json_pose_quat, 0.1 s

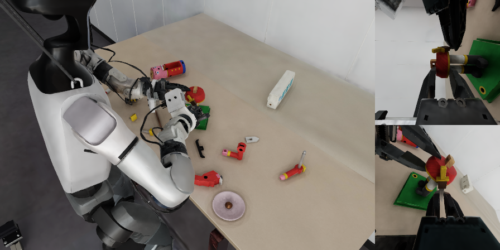R 324 -20 70, 80 50 -33, 59 -56 58, 8. L 323 38 96, 72 -70 0, -1 0 -100, 24. Camera -66 -547 624, 40 61 -69, 83 -56 0
{"right": {"position": [0.324, -0.020, 0.070], "rotation": [0.029, 0.666, 0.468, 0.580], "gripper": 0.008}, "left": {"position": [0.323, 0.038, 0.096], "rotation": [0.273, -0.278, 0.650, -0.652], "gripper": 0.024}}

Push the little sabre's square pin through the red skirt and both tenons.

{"right": {"position": [0.327, -0.017, 0.070], "rotation": [0.030, 0.664, 0.469, 0.582], "gripper": 0.000}, "left": {"position": [0.323, 0.038, 0.097], "rotation": [0.270, -0.277, 0.651, -0.654], "gripper": 0.014}}
